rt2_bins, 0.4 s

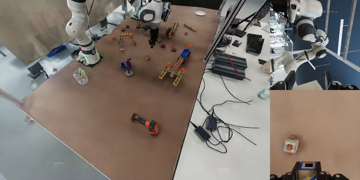R 494 -188 120, 4 -2 -100, 9 100 -1, 32. L 339 162 268, -15 -87 47, 7 46 88, 55. Camera 821 -1087 765, -29 48 -83, 87 49 -2

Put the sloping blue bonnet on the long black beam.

0 88 153 128 125 122 164 255 121 117 113 149 116 121 98
